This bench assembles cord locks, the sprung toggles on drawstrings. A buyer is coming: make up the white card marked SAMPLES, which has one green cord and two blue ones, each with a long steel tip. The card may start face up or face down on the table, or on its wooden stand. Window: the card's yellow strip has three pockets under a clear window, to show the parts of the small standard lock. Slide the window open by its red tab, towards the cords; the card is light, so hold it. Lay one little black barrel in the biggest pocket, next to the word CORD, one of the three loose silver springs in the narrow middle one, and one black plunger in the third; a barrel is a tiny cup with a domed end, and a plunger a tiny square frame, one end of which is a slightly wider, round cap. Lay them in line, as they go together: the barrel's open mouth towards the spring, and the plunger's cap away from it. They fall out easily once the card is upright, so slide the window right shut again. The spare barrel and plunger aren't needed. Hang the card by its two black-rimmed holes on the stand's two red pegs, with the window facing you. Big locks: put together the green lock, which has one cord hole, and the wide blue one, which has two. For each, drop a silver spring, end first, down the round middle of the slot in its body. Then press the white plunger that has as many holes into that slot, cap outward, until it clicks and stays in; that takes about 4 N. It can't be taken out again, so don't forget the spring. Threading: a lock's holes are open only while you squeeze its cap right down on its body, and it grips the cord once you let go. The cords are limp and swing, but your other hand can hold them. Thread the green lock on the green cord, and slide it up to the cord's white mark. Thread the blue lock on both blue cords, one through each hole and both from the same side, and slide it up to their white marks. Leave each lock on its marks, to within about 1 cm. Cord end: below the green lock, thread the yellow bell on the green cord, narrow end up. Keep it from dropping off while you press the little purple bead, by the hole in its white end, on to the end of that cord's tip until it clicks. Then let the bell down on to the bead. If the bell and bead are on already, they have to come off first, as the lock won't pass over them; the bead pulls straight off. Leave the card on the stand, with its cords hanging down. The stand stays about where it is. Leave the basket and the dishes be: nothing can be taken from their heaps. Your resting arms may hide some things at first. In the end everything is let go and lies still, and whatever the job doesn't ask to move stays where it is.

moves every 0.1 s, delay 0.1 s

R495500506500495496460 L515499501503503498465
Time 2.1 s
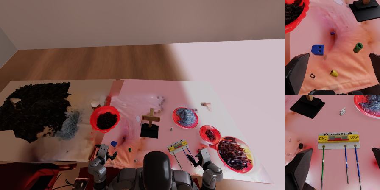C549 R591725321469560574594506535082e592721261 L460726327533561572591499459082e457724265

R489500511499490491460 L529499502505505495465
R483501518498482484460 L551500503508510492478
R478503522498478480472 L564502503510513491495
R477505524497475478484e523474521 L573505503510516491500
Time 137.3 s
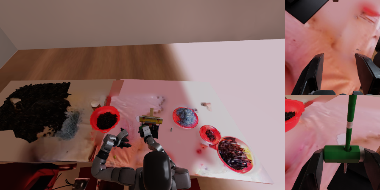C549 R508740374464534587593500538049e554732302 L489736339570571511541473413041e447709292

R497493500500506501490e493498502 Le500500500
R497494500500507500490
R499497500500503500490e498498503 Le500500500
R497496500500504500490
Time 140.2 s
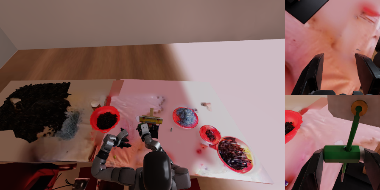C549 R507730373473534590596500528049e549729306 L489736339570571511541473413041e447709292

hold
hold
hold
hold
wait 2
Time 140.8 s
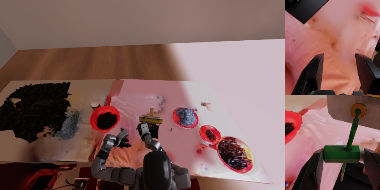C549 R507730374474534590596501528049e549729306 L489736339570571511541473413041e447709291

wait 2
R500500500501500501528 L490502496506504503500
R500500500501500501528 L480503492512507505500
R500500500501500500519 L469504489520513510500
R501502499 L464503490526518513500
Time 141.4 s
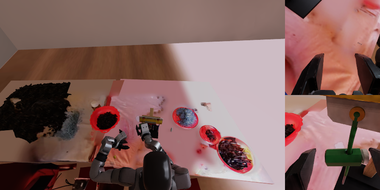C549 R507729374473532591596502528075e549729306 L484739335568573513537482409041e446709286

R501502499 L462504491527522517500
R502502499 L464506492525524518500e499493478
R504500492 L468509492521526519500e498490488
R504500492e503503497 L480506494512518513500e498492495
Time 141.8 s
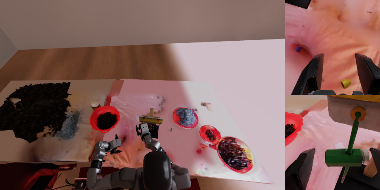C549 R507729373473532591596501528075e549730305 L471742330556581517511513401041e445708277

R505498487 L482507495511519512500
R503499491e505502498 L488506496506512508500e499497499
R502500494e506501501 L492505497503507505500e499497499
R505498485 L491510494502512508500
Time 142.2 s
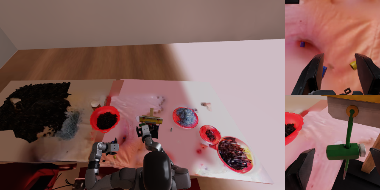C549 R508728370474533591596501527075e551731304 L466744329550585517493523403041e445706277

R504497486e505503496 L492509495502510507500e499497502
R506493477 L486514492503517512500
R509494474510494497500 L485517492502523514500
R512492469520488494500 L483522491501529517500
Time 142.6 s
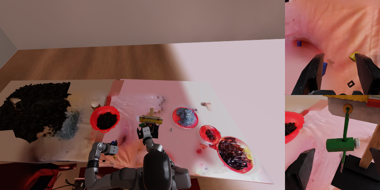C549 R510726364473531591596500529075e556732302 L462748328542590513472527408041e445704279

R509490473528484491500 L485525489497531518500e499490521
R504487475530483492500 L486527487494531517500e500491523
R503490479529483491500 L489527488491530515500
R503492482529483490500 L492529488488529513500
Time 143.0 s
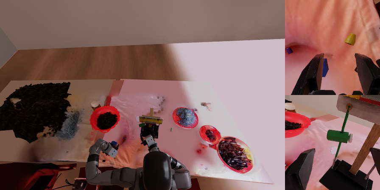C549 R515725356458506590587475542075e573732298 L457754327525597500435517426041e445703287

R502494485528484487500 L493524488488523511500
R503498488528485485500 L493520487489517509500e504503517
R502499490527486483500 L495513489492509506500e501495509
R503501492527486482500 L497508492495504503500
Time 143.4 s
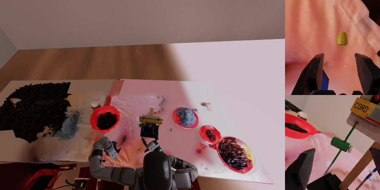C549 R516724353440487579571446545075e584726298 L455760326513598487419503442041e447706293

R503503495526488479500 L498505494497501501500
R502505496525488478500 L498502497
R502506498525490477500 L498501498
R503508500524491476500 L499501499e499490503
